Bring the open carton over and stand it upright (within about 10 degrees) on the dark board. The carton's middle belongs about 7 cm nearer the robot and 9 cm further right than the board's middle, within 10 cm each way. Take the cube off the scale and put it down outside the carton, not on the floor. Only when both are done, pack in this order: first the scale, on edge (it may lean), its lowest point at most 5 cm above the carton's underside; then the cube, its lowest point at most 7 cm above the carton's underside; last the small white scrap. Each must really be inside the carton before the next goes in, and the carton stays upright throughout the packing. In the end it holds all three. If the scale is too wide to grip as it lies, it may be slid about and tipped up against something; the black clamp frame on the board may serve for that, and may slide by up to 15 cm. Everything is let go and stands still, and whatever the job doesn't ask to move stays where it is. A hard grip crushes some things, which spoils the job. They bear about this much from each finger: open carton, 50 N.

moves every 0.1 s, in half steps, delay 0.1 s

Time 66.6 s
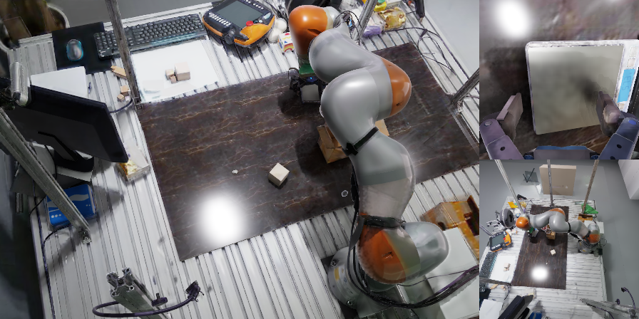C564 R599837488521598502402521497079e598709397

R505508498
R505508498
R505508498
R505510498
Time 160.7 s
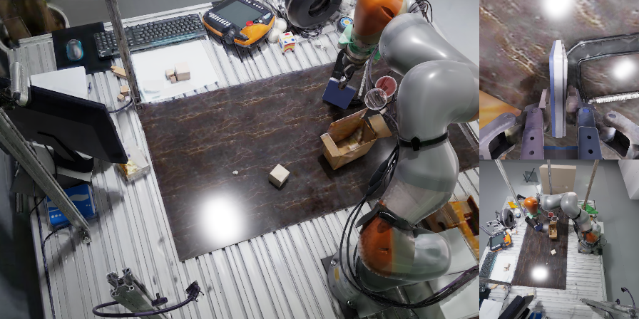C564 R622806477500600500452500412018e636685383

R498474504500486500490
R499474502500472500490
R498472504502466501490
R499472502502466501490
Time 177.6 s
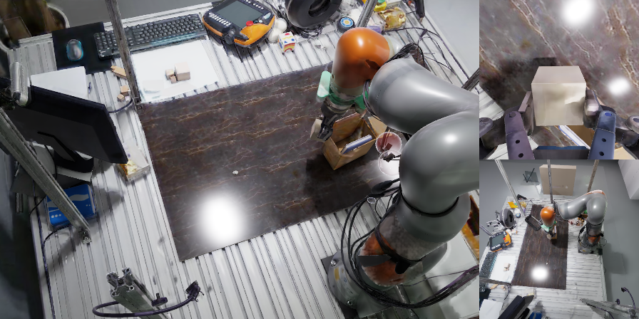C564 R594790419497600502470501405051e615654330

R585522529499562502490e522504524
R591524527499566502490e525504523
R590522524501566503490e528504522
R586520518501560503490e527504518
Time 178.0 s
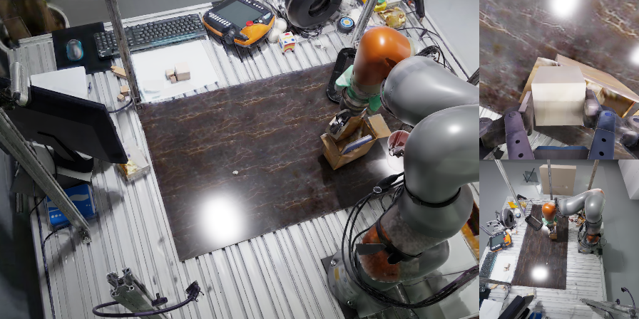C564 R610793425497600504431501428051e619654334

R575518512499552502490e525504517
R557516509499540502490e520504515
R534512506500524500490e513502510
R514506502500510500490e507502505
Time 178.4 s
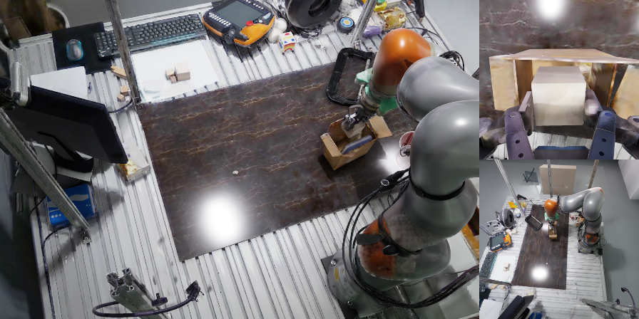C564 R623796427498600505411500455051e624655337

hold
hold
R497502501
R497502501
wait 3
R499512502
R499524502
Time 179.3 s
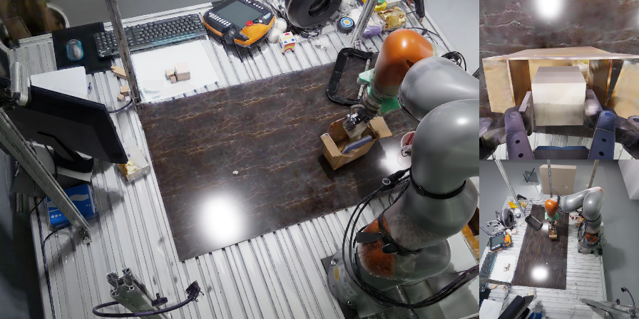C564 R624797427498600505410500457051e624655338

R500532496
R500534496
R500532496
R500530496
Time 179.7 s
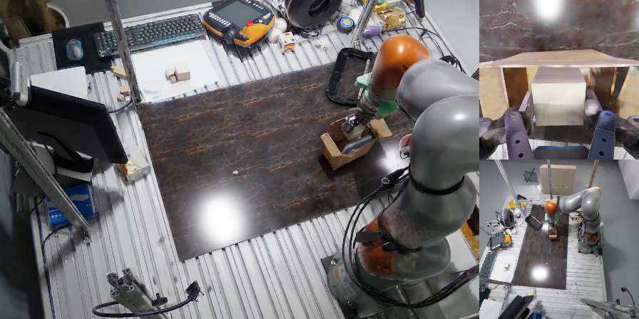C564 R624802428498600506410500457051e624656340

R499528497
R499530497
R499532497
R500534496
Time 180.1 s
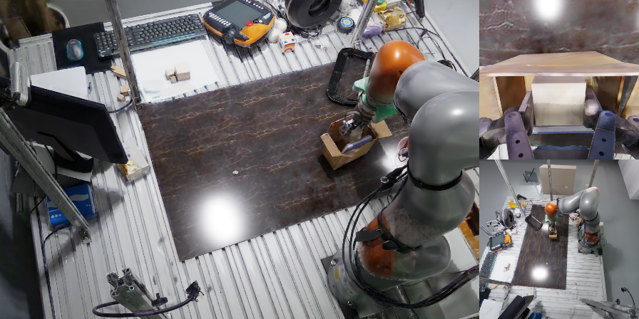C564 R624808428498600506410500457051e625657344

R500534496
R500534496
R500524496
R500524496
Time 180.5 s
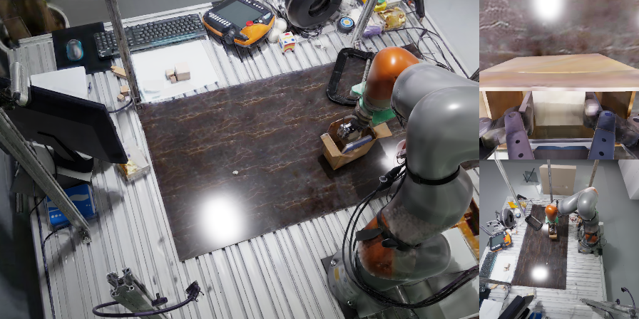C564 R624814428498600505410500457051e625659347

R499528497
R499532497
R500530496
R499528497
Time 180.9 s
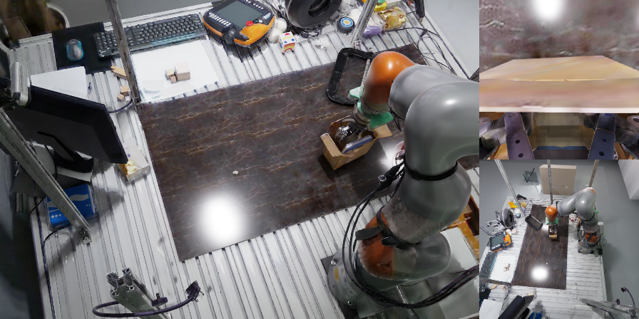C564 R624819428498600505410500457051e625660351

R500526496
R500522496
R500520496
R499512497
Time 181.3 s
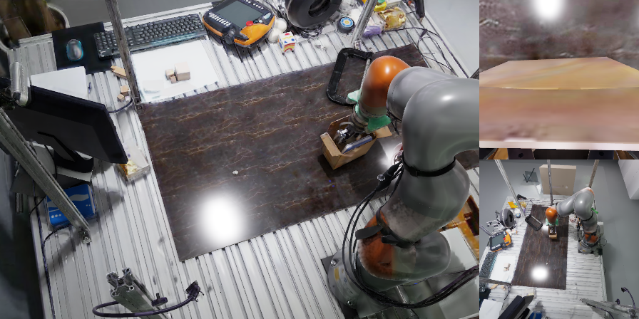C564 R624823428498600505410500457051e625661354

R499512497
R498512499
R499514497
R499514497
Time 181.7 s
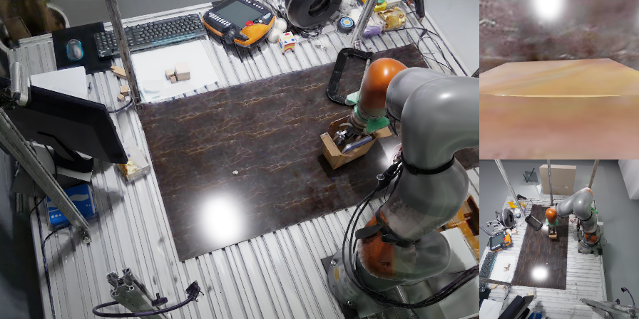C564 R624825428498600505410500457051e625662355

R499512497
R499512497
R499508497
R499506497
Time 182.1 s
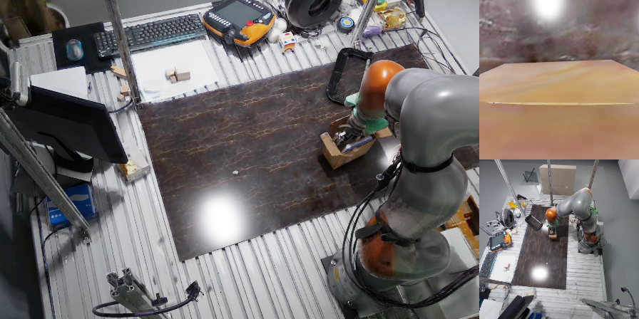C564 R624827428498600505410500457051e625663357

R499506497
R499508497
R499508497
R499506497
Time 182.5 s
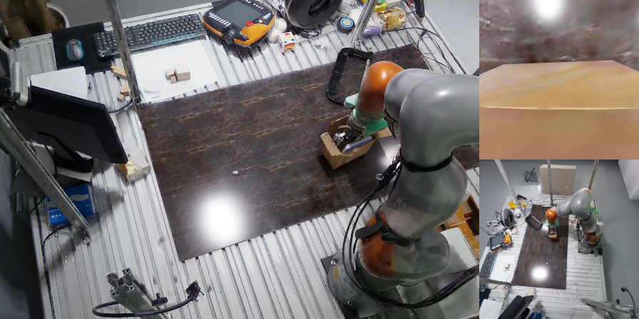C564 R624829428498600505410500457051e625663357

R499504497500500500514
R499502497500500500512
R499500497500500500512
R498500499500500500506
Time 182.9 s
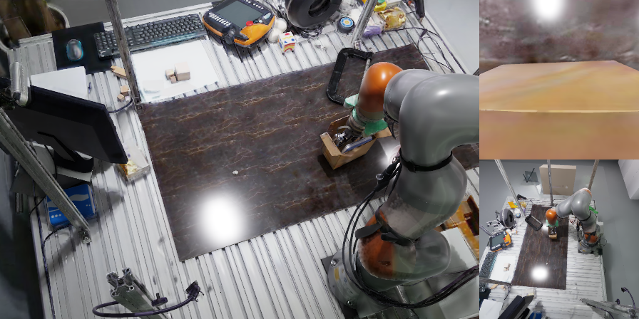C564 R624829428498600505410500457060e625664358

hold
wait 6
R500490500
R502480501
R502482501
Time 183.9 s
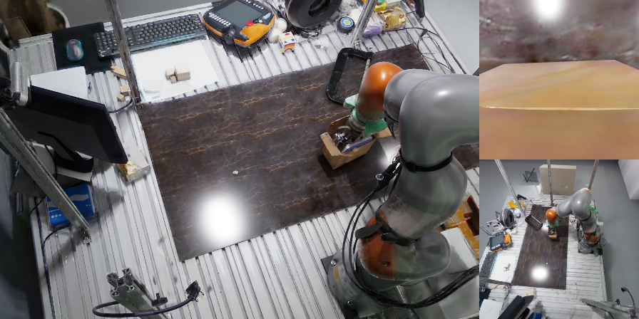C564 R624828427498600505410500457063e625663357

R501492503
hold
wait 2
R502478505e500494489
R501424513e499480461
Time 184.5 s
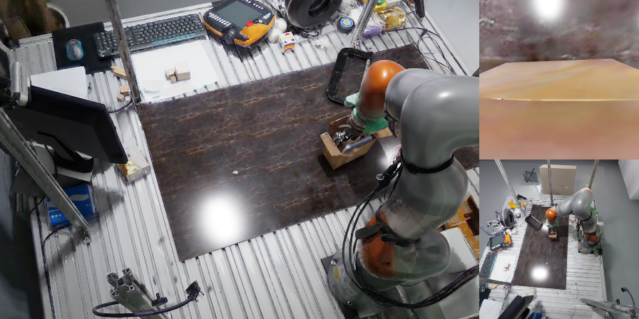C564 R624826427498600504410500457063e625661353

R502356527e497466423
R502302527e496458394
R502282516e496460386
R504304502506500500500e498470395
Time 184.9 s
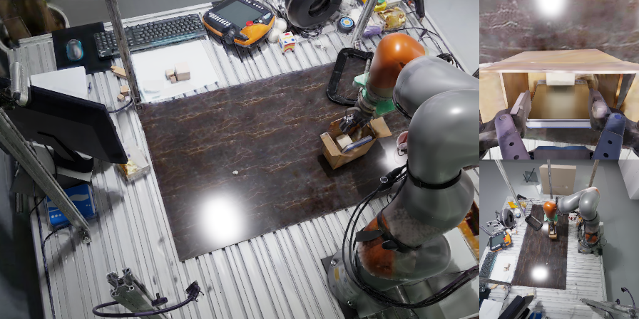C564 R623799428497600502410499457063e624657342

R503366497e500482428
R504440502e499492467
R504484502
hold
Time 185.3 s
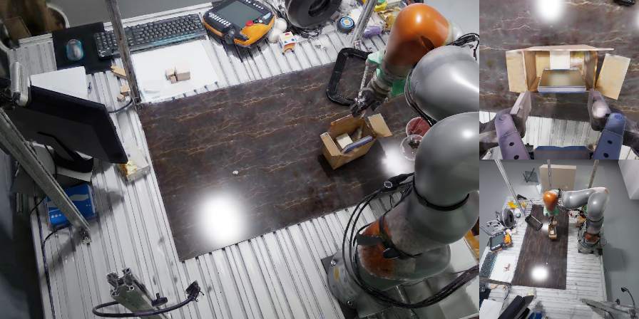C564 R624777428497600505409500458063e624653330

hold
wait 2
R488506504501494498500e498502506
R454524511499482497500e491504522
R404552518498466499500e479510545
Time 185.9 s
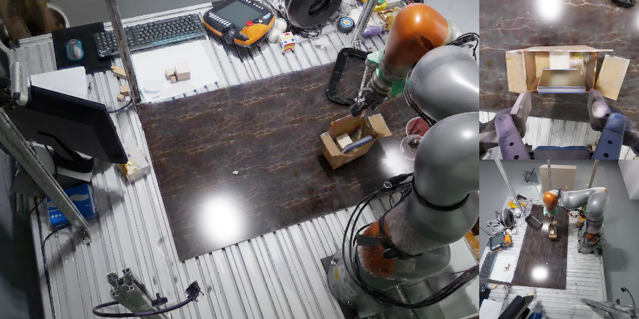C564 R622777429498600505411500455063e623654331

R354580517496450498500e462518564
R316600506497440497500e445524575
R287618485495432496500e425532577
R269628456495426496500e405540573
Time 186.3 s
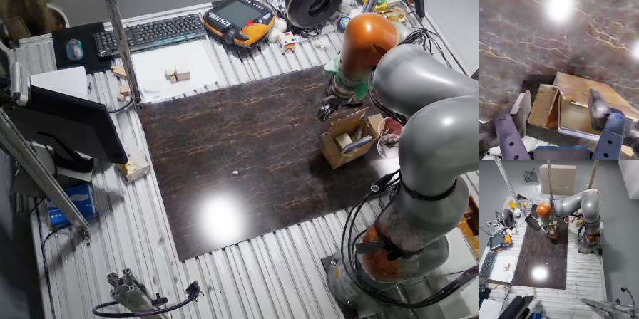C564 R594792432498600505431502427063e615657341

R270634428495424496500e390546560
R286632404495426496500e384548545
R311624391495432496500e386550528
R347606393495442496500e397546513
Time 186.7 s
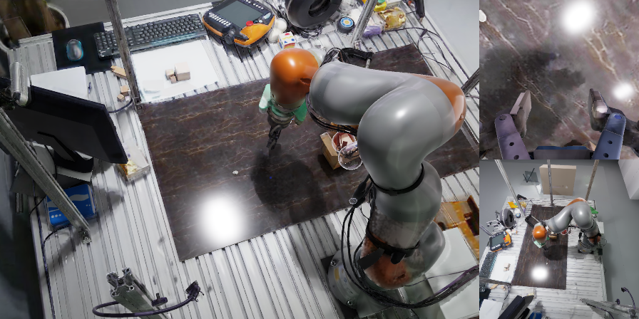C564 R551816420498600502475502403063e596665351

R387582407497456497500e416538504
R435554438497474497500e448524500
R476526470499488497500e476512501
R494508493
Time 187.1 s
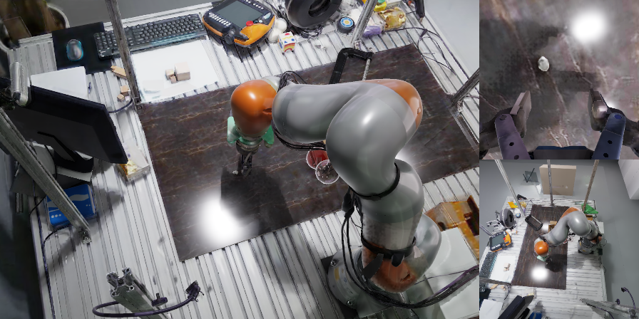C564 R532829405499600500501500400063e583671352

hold
hold
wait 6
R492510494500500500479
R485516489500500500479
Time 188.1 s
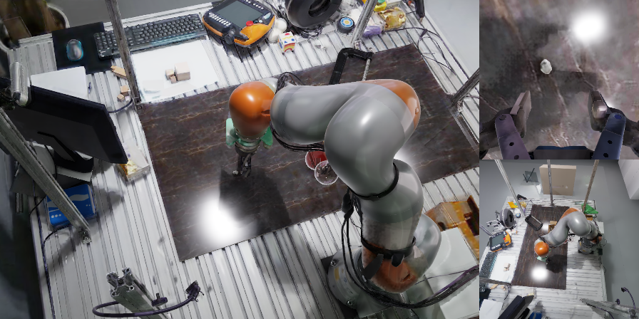C564 R531830405500600500502500400062e582671352

R480520485500500500481
R479516487500500500495
R480516490
R487510495
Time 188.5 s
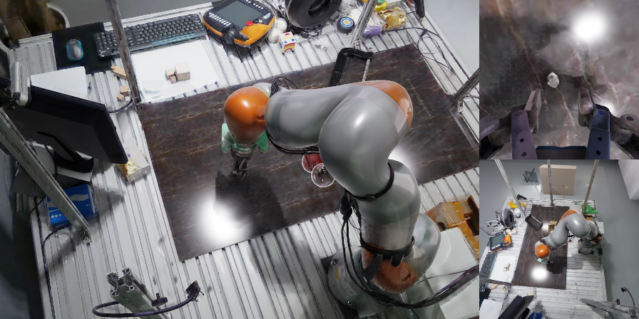C564 R527833402500600500502500400042e579673353

R489510495500500500493
R489512495500500500493
R489512495500500500494
R494510498
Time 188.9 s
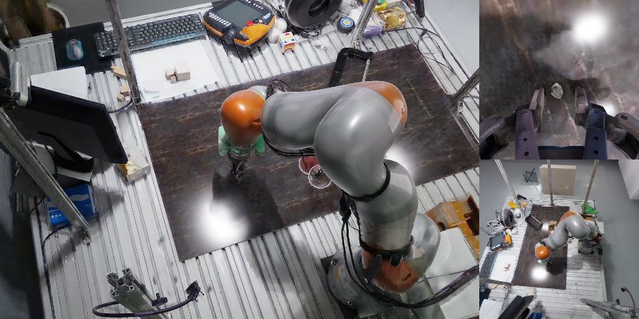C564 R526835401500600500502500400035e577674353

R497508501
R499510502
R500510500
R500506500
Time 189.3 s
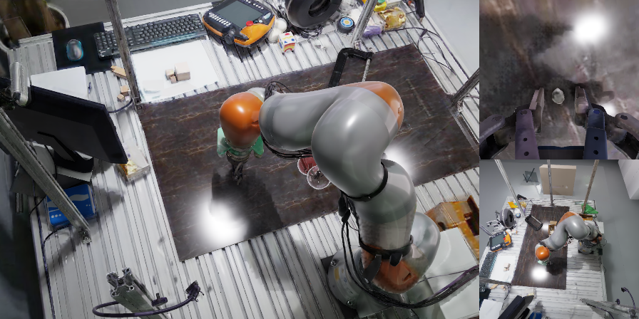C564 R525837401500600500502500400035e576675353

hold
R500500500500500500466
R500500500500500500466
R500500500500500500468
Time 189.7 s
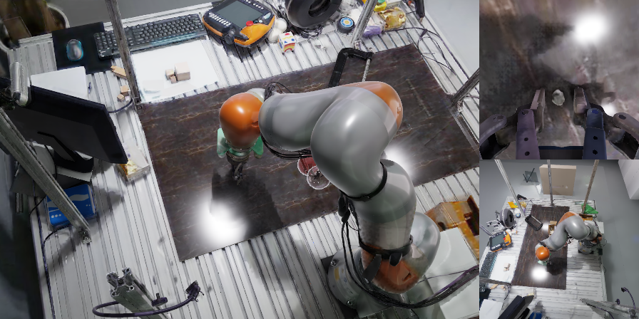C564 R525838401500600500502500400025e576675354

R499500502500500500482
R501496503500500500488
R502496501500500500488
R502496501500500500488
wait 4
R501486503
R501476503
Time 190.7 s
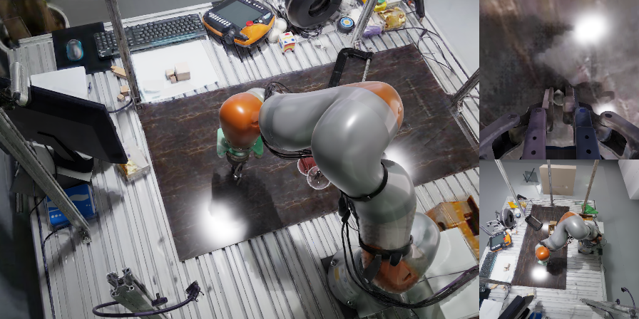C564 R525837400500600500502500400013e576675353

R498478504
R497478503
R499474502
R497478503
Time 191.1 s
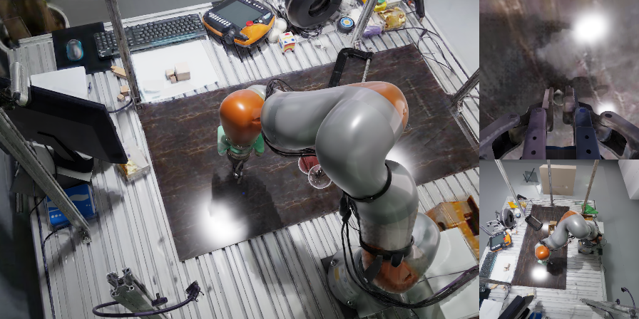C564 R525833400500600500502500400013e578673352

R497490503
hold
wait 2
R508494508500504500490e506498500
R533480529500514500490e524490504
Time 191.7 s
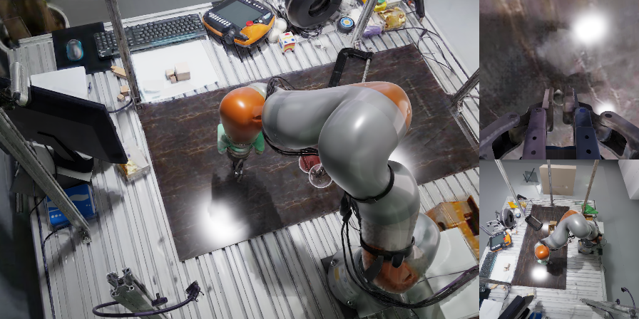C564 R525831401500600500502500400013e581671351

R570458560501526503490e551478508
R611438583501540503490e578466506
R645422595501550503490e596460499
R672412596503558503490e608456486
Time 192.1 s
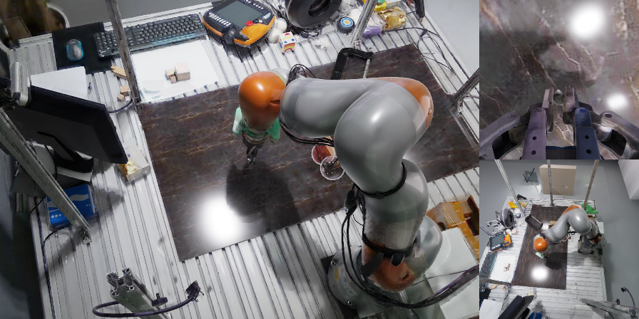C564 R541822411499600500482500402013e589668352

R696404586505564504490e612454471
R712402569505566504490e610456455
R716404549504566506490e600460442
R712408526505564504490e587466432
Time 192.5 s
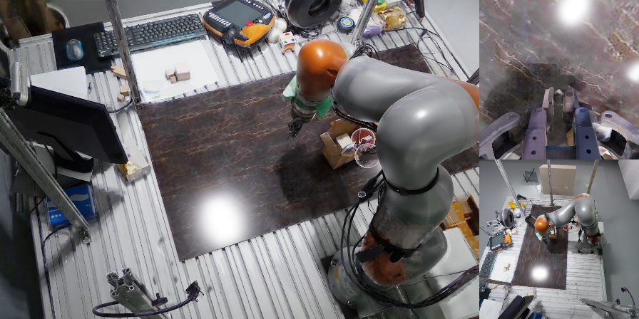C564 R578805426497600502443500418013e609660346

R700416508503562503490e571470428
R675426491503554503490e553478429
R644440482504546502490e536482435
R606456479504536502490e522488446
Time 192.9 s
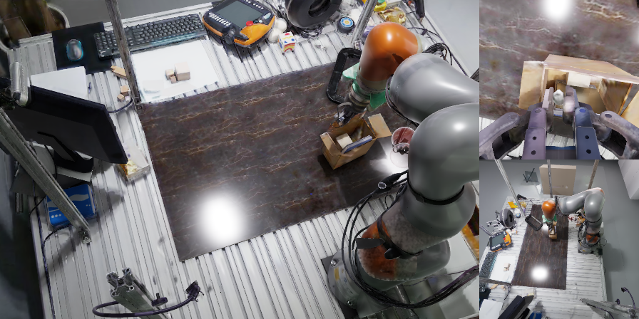C564 R614790426497600505416500446013e622654334

R564474486504522502490e512492466
R529488493502510501490e504498484
R508496497
hold
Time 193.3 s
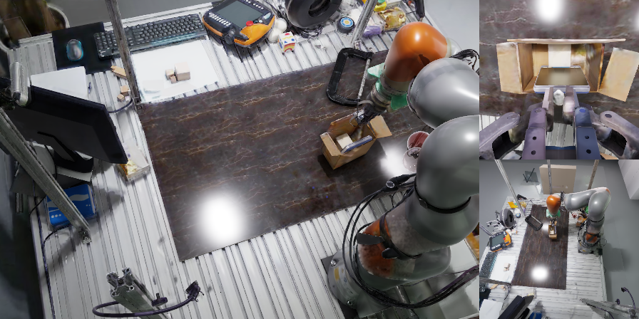C564 R626785424497600507410500457013e625653328

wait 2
R500522504e499504517
R496576516e501512550
R492640518e503524592
R490678504e502534616
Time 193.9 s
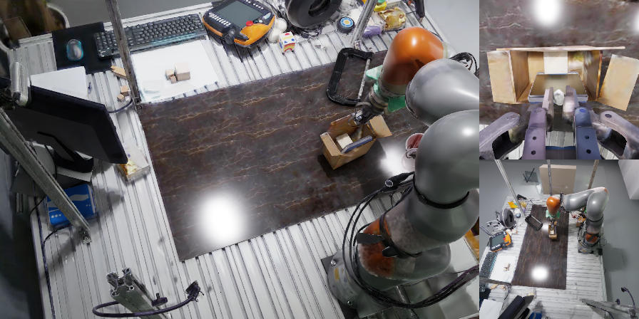C564 R626797428497600509409502458013e625655335

R490670487493498501490e501538611
R493622480494498500490e500530578
R497558486e499516539
R496518494
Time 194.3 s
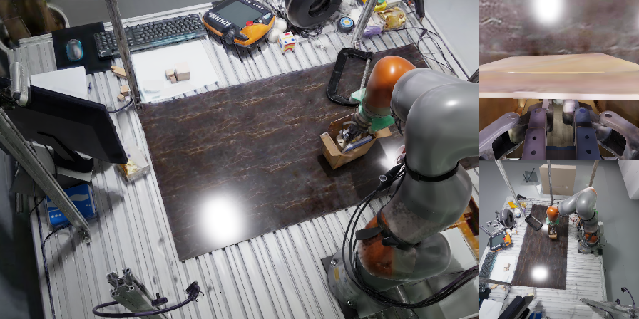C564 R625820427497600507410500457013e625660349

R496504500
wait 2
R497506501
R497510501
R498514499
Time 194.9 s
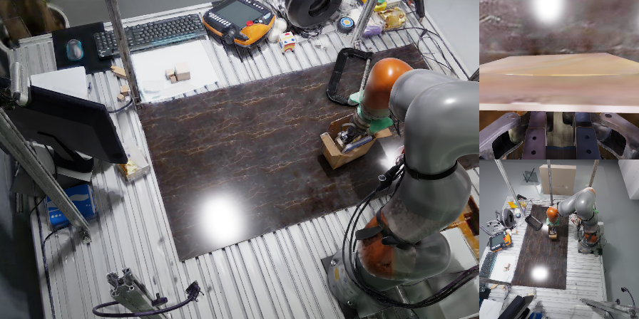C564 R625822427497600507410500457013e625660351

R498514499
R498510499499500502522
R498504499500500500522
R502502501500500500522
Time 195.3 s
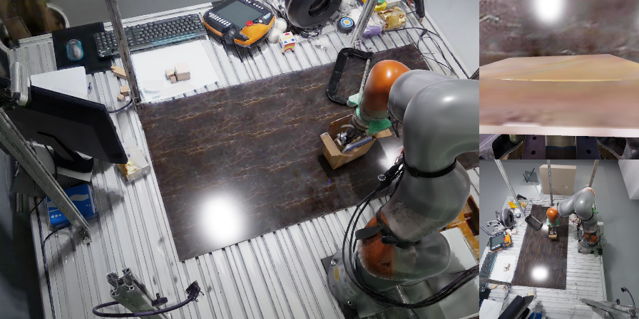C564 R624824427497600507410500457018e625661352

R500500500500500500512
hold
hold
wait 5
R502488501500500500521
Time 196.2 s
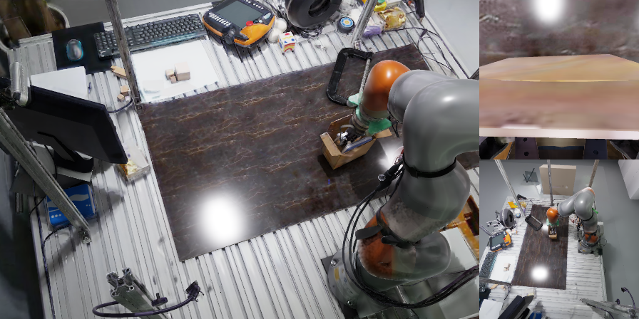C564 R624824427497600507410500457035e625661352

R502476501500500500521
R500468504500500500519
R500466504500500500507
R500476504
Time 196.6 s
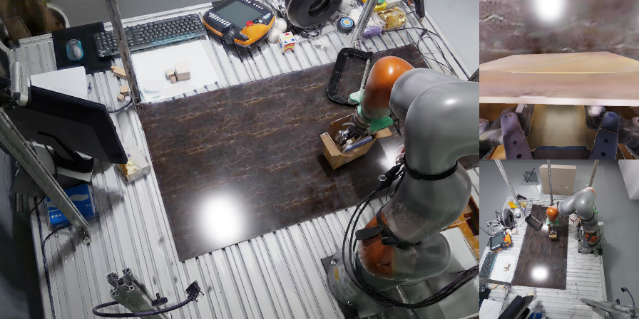C564 R624820426497600506410499457056e625660350

R501478503503500499524
R502474501503500499524
R500468500500500500522
R500468500500500500510
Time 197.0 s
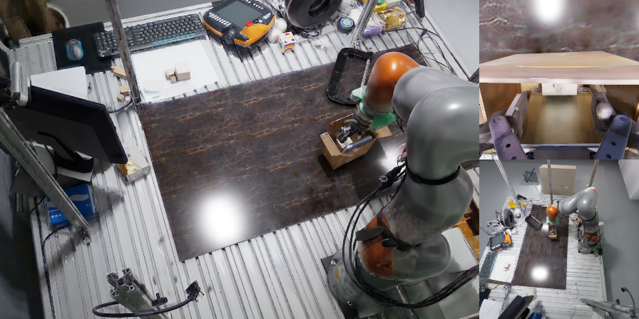C564 R624815426497600506410500457074e625658347

R500478504
R501488503
hold
hold
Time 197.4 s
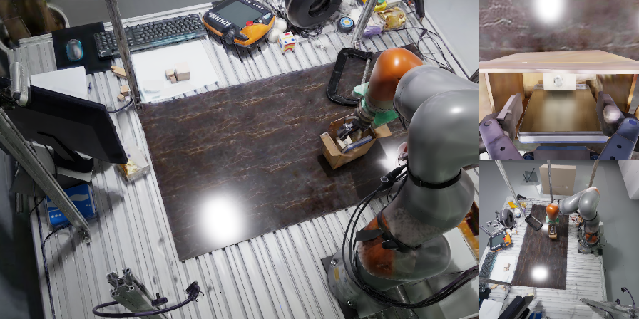C564 R624811427497600507410500457079e625657344

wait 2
R499482502e499496491
R499436508e499488467
R498380514e499480439
R498344514e498478421
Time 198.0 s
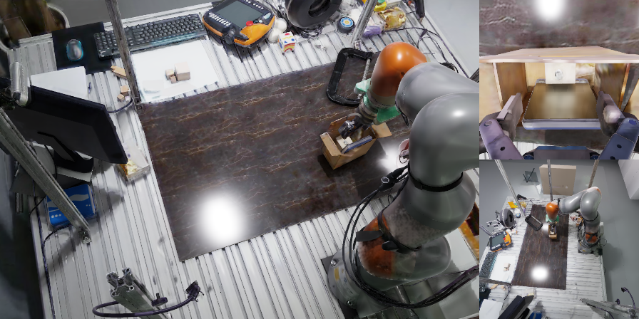C564 R624800426497600504410499457079e625656339

R499348508e498480421
R500390504e500488444
R501448503e500494474
R499486502
